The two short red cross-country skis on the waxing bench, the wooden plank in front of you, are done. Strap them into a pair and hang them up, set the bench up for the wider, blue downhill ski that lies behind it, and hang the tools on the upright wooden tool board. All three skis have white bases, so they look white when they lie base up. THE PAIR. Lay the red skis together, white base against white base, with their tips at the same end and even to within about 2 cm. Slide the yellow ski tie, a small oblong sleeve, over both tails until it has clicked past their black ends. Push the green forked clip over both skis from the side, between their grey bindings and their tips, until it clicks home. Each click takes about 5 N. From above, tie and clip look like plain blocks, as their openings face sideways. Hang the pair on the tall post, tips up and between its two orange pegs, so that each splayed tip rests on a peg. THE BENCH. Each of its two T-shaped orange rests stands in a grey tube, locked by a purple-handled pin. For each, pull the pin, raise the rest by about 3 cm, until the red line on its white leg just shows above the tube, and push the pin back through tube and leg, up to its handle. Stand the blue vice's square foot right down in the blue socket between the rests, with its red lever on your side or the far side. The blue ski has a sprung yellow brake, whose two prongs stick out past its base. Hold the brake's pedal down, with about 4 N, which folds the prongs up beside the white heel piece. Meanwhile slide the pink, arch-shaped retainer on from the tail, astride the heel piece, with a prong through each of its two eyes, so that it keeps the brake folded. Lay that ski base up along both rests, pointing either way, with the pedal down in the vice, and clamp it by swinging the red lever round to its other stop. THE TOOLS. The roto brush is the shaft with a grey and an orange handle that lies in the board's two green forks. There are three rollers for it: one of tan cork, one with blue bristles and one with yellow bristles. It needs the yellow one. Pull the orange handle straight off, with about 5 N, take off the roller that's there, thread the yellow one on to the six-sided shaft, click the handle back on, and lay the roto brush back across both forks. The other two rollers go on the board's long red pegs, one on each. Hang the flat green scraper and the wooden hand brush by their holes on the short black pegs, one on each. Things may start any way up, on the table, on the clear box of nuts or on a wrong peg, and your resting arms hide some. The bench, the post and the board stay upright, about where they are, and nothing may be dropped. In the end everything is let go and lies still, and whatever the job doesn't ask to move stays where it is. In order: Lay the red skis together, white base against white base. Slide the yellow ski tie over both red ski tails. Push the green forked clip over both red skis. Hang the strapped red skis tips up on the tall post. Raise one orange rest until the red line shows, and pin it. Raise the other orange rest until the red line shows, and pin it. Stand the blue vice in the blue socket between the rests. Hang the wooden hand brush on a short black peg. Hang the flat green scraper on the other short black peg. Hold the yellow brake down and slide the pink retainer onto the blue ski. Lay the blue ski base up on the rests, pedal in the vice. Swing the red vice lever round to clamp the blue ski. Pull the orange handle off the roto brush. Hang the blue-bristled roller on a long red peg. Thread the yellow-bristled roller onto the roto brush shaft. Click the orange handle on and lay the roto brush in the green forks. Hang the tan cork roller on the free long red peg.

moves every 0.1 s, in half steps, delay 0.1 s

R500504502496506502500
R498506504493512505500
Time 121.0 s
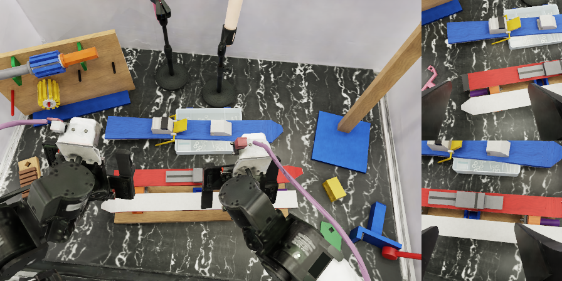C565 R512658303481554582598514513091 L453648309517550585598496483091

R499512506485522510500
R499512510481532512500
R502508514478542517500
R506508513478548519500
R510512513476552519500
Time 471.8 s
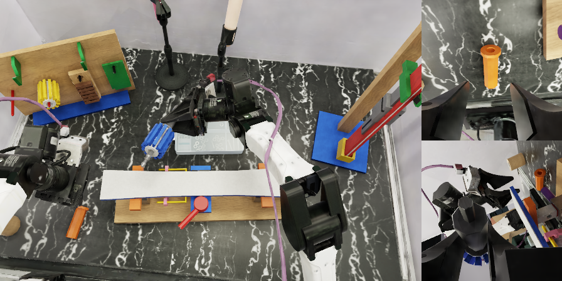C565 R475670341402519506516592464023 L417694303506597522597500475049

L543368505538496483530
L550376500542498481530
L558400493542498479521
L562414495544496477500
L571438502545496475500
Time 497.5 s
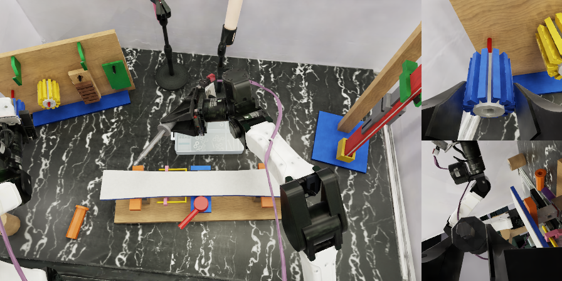C565 R475670341402519506516592464022 L373686358472512595594526524054

L494496517
L494494519
L494496521
L494496519
L496498517
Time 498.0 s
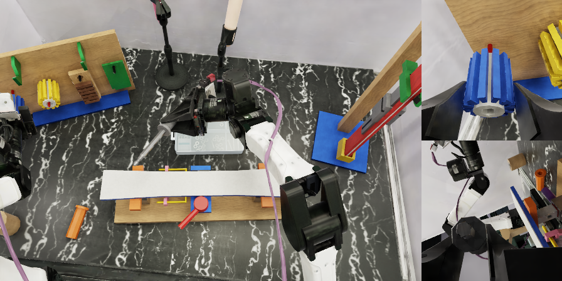C565 R475670341402519506516592464022 L372686361472512595594526524054

L494496519
L494496521
L494498519
L494500517
L494500519
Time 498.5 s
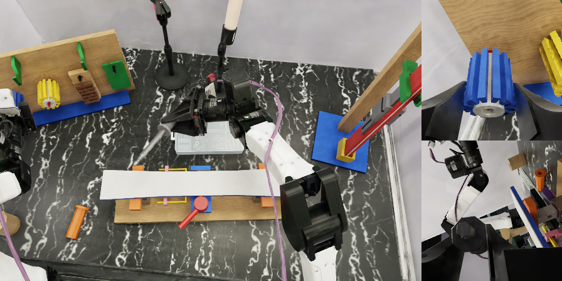C565 R475670341402519506516592464022 L371686364472511595594526524054

L494500521
L496498517
L497500510
L499500506
L498500504
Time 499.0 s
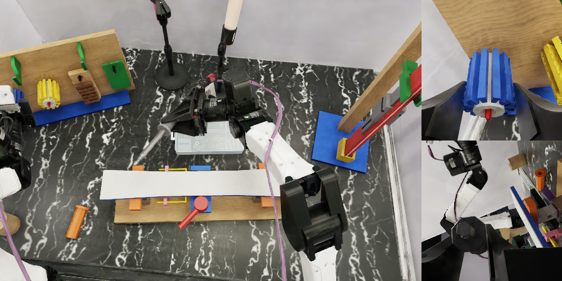C565 R475670341402519506516592464022 L370686366472511596594526524054

L498500504
L498500504
L498500504
hold
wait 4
L500500500500500498524
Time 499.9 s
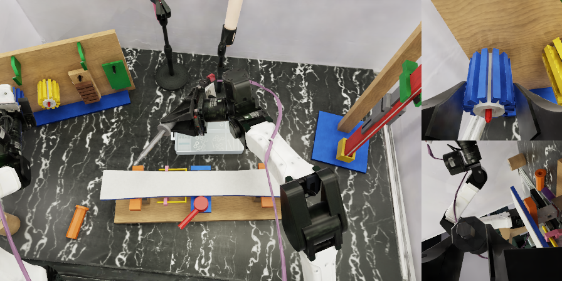C565 R475670341402519506516592464022 L370686367472511595594526524054

L500500500500500498524
L500500500500500498523
hold
L500504498
L500504498
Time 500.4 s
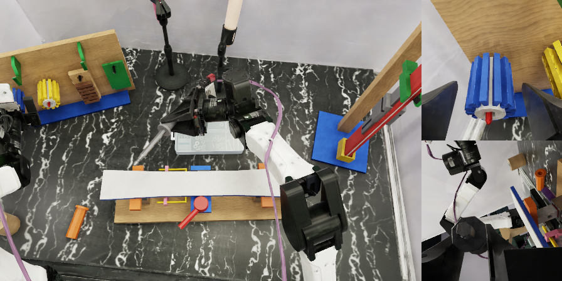C565 R475670341402519506516592464022 L370685367472511596594525524077

L500504498
L500504498
hold
L501500490
L504500483
L510498465
L516496444
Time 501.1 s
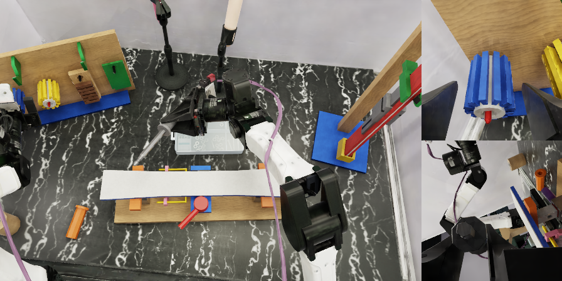C565 R475670341402519506516592464022 L370686367472512595594525524077

L534486426498500500500
L547470420498500500500
L539472441
L555480457492498497500
L567500470481496494500
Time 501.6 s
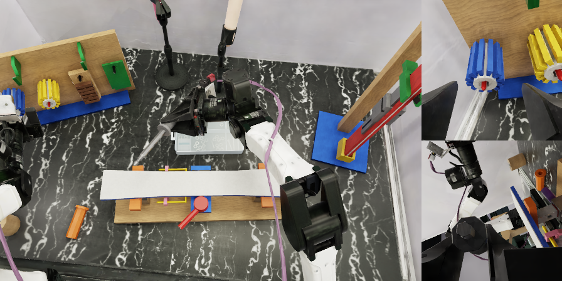C565 R475670341402519506516592464022 L377680357473510596594525524077

L573516469473494493500
L576514475471492493500
L560512481473488495500
L551508488473486495500
L537504490480486498500
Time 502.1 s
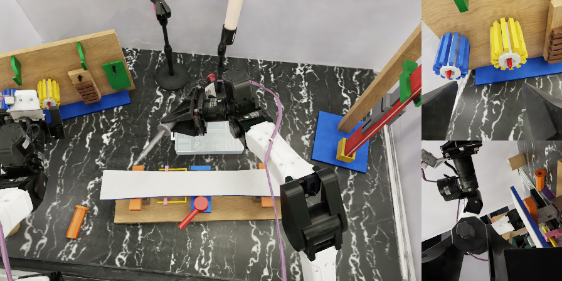C565 R475670341402519506516592464022 L393680355474523594595525519077

L520504496484486498500
L508504503488488499500
L505502509490490499500
L508506513492492501500
L505514507492494501500
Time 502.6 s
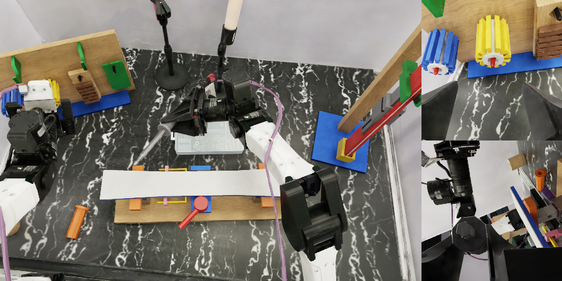C565 R475670341402519506516592464022 L398680356470531590594526522077

L499516506494496501500
L493512509
L492506515
L490504519
L490502515
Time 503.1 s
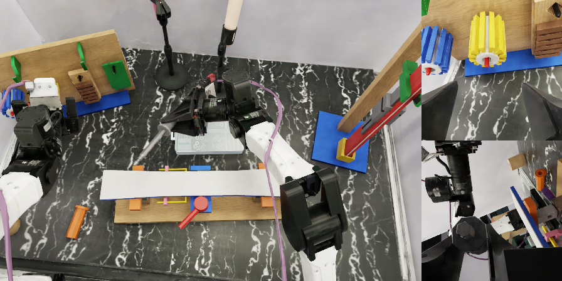C565 R475670341402519506516592464022 L399682357469534589594527522077

L491500511
L493496507
L493494507
L493494507
L493494507
L493494505
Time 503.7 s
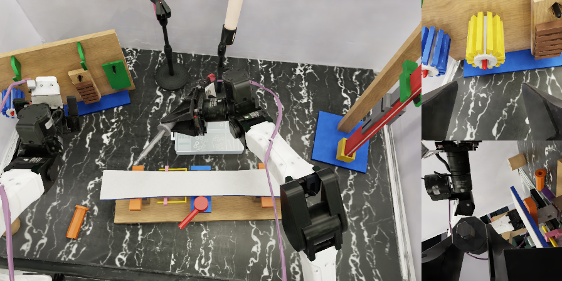C565 R475670341402519506516592464022 L399683359469535589594527522077

L495494505
L496494502
L500494502
hold
hold
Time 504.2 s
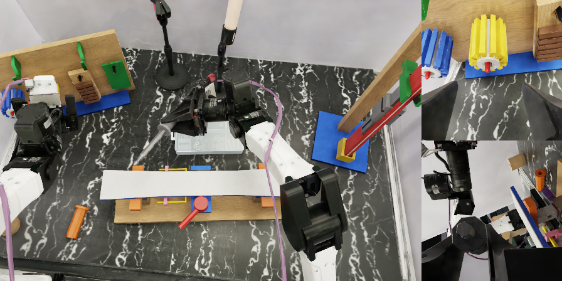C565 R475670341402519506516592464022 L398683359469534589594527523077

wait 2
L495504509
L492506517
L484512532498498500500
L482516538
L486514532
L491512527
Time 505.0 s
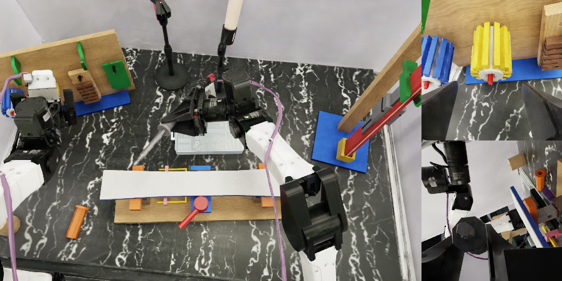C565 R475670341402519506516592464022 L396684364467534588593527525077

L493508525
L495506527
L495508523
L494508519
L496508517
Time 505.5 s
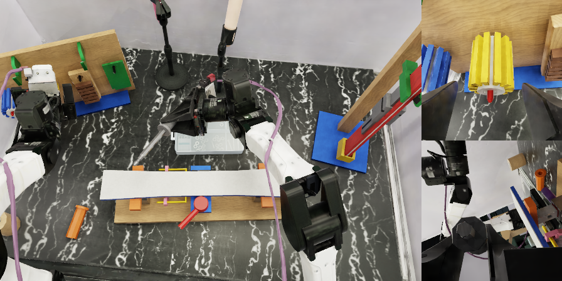C565 R475670341402519506516592464022 L394686368467534588593527525077

L496506519
L496506519
L497506512
L499504506
hold
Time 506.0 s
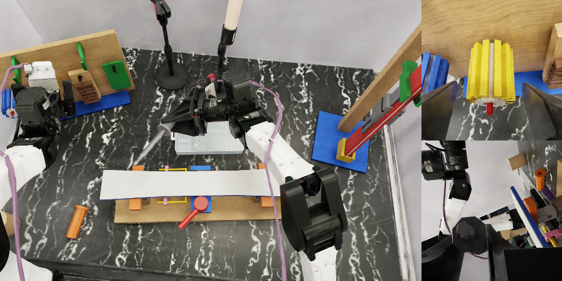C565 R475670341402519506516592464022 L393687371467534588593526525077

hold
hold
L502502500498502500460
L502502500498502500460
L500502500498500500460
L500502500498500500460
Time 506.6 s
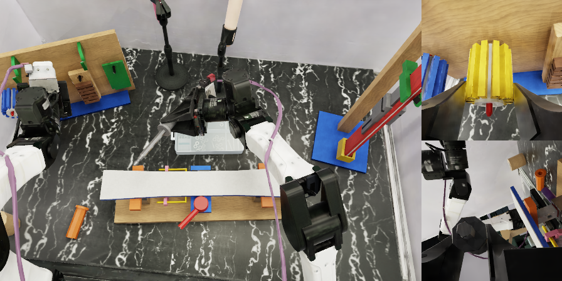C565 R475670341402519506516592464022 L393687372468534588593527524053

L500502500498500500460
L500502498498500500460
L501502492
L504500483
L510498465
L516498444
L522496417
L527494400
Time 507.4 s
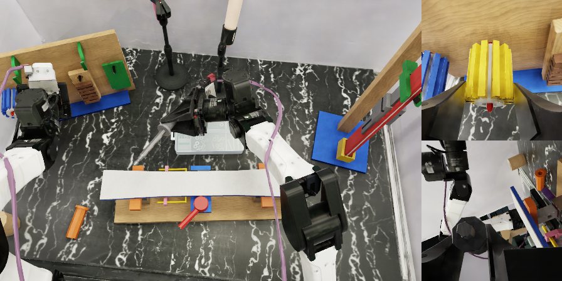C565 R475670341402519506516592464022 L394687369468534588594527523054

L528492394
L530492394498498498490
L538488399497504494490
L547486404495508491490
L547486416495510489490
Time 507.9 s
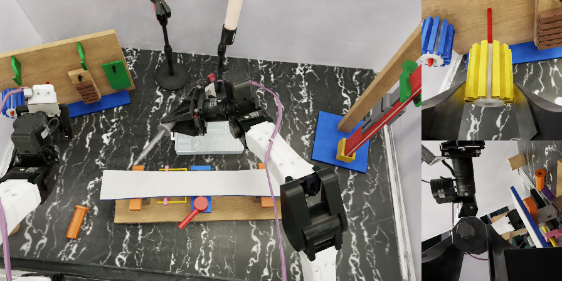C565 R475670341402519506516592464022 L399683352471535589594527520054

L555488419492516485490
L559500417486520484490
L566510410482524482490
L554520427482520486490
L554522427482520484490
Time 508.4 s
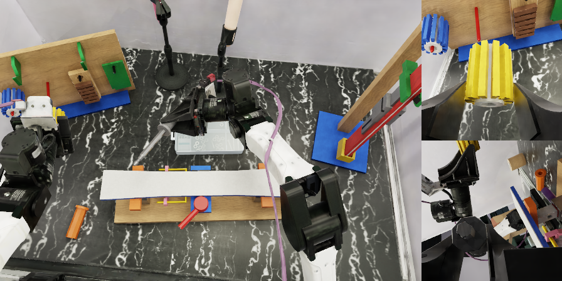C565 R475670341402519506516592464022 L408673340482535592597520511054

L556524427480520484490
L565516418480524482490
L553510433486518486490
L551502434486518484490
L553496433486520484490
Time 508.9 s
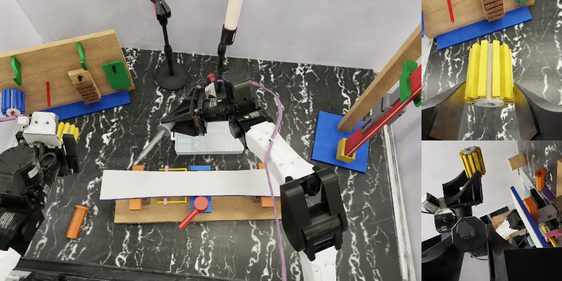C565 R475670341402519506516592464022 L417671329496541591599513498054

L564488426486524482490
L552482442492518485490
L551478440492518483490
L551482438490518483490
L560480427488522481490
